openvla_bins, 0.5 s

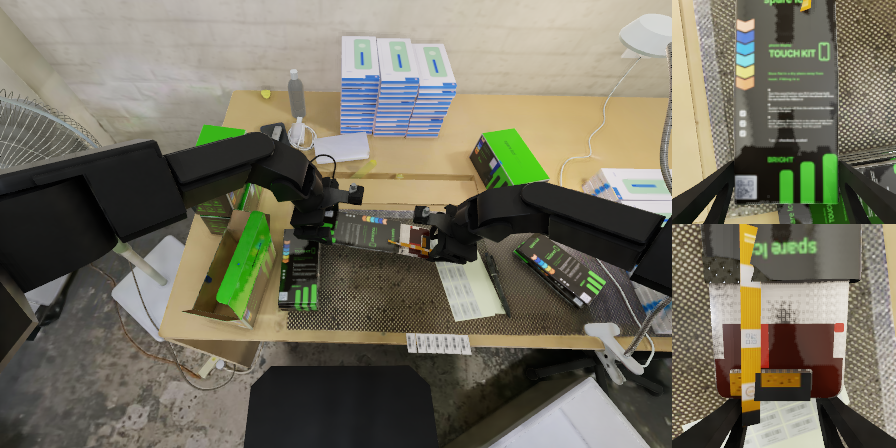R 205 50 636, -35 41 84, 19 -85 49, 49. L -12 1 623, 40 50 77, -16 86 -48, 78. Base. Camera 647, 1 -50 -87

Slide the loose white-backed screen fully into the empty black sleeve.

105 127 129 127 129 128 128 128 128 128 128 128 128 153 128 128 128
